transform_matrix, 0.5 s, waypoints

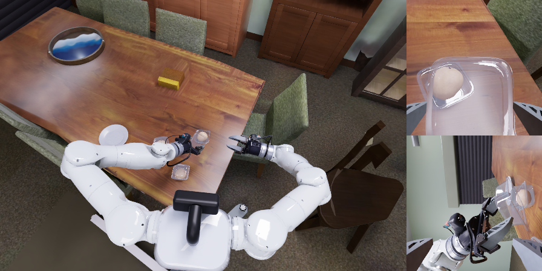R 465 -126 195, 19 98 4, -1 5 -100, 71. L 485 48 132, 61 -53 -59, -57 -81 13, 77. Camera -101 -21 1208, 51 3 -86, 8 -100 1
right matrix: 0.983 -0.011 0.186 0.465 -0.185 0.046 0.982 -0.126 -0.020 -0.999 0.043 0.195; gripper: 0.071
left matrix: 0.547 -0.572 0.612 0.485 -0.254 -0.809 -0.529 0.048 0.798 0.134 -0.588 0.132; gripper: 0.077

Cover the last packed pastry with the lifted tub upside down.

right matrix: 0.981 -0.013 0.195 0.464 -0.195 0.036 0.980 -0.148 -0.019 -0.999 0.033 0.192; gripper: 0.083
left matrix: 0.900 -0.153 0.409 0.518 -0.121 -0.987 -0.104 0.030 0.419 0.044 -0.907 0.105; gripper: 0.071
